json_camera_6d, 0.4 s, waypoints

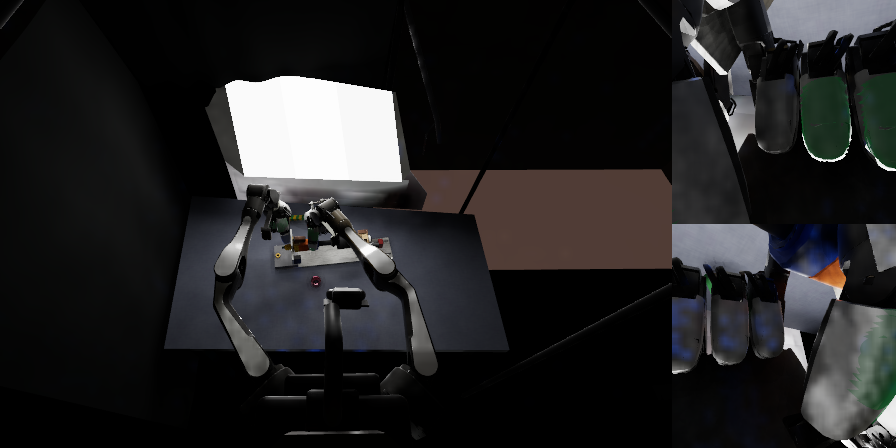R -86 73 1381, -45 84 32, 7 39 -92, 40, tips 29 106 71, 32 41 76, 19 75 5, 35 73 -7, 50 72 -24. L -176 57 1333, 68 71 20, -13 -15 98, 18, tips 39 -99 65, 37 -55 68, 19 -76 8, 34 -74 -5, 46 -74 -24. Camera 1294, 1 -54 -84
{"right": {"position": [-0.086, 0.073, 1.381], "rotation": [0.893, 0.387, 0.231, 0.071, 0.387, -0.919], "gripper": 0.040, "thumb": [0.029, 0.106, 0.071], "index": [0.032, 0.041, 0.076], "middle": [0.019, 0.075, 0.005], "ring": [0.035, 0.073, -0.007], "little": [0.050, 0.072, -0.024]}, "left": {"position": [-0.176, 0.057, 1.333], "rotation": [-0.722, 0.692, 0.016, -0.125, -0.153, 0.980], "gripper": 0.018, "thumb": [0.039, -0.099, 0.065], "index": [0.037, -0.055, 0.068], "middle": [0.019, -0.076, 0.008], "ring": [0.034, -0.074, -0.005], "little": [0.046, -0.074, -0.024]}}

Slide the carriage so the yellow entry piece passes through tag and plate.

{"right": {"position": [-0.086, 0.073, 1.382], "rotation": [0.893, 0.386, 0.232, 0.071, 0.387, -0.919], "gripper": 0.024, "thumb": [0.029, 0.107, 0.071], "index": [0.032, 0.040, 0.076], "middle": [0.019, 0.075, 0.005], "ring": [0.035, 0.073, -0.007], "little": [0.050, 0.072, -0.024]}, "left": {"position": [-0.176, 0.057, 1.334], "rotation": [-0.722, 0.691, 0.016, -0.125, -0.154, 0.980], "gripper": 0.000, "thumb": [0.039, -0.100, 0.065], "index": [0.037, -0.055, 0.068], "middle": [0.019, -0.076, 0.008], "ring": [0.034, -0.074, -0.005], "little": [0.046, -0.074, -0.024]}}
